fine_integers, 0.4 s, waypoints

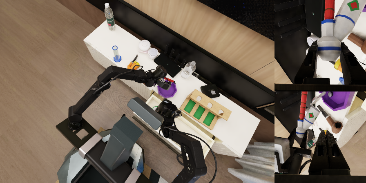R 407 -29 305, 74 37 -56, -62 3 -79, 0. L 520 100 311, 68 4 -73, -73 0 -68, 34. Camera 120 -45 1140, 25 21 -94, 64 -77 0
40662,-2918,30517,-16776,14322,-4455,0,52029,10031,31105,-17828,17632,-6550,3406

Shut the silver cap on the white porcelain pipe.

38791,-2149,28795,-21226,9778,-6629,0,49359,9432,31998,-16626,20862,-6745,0
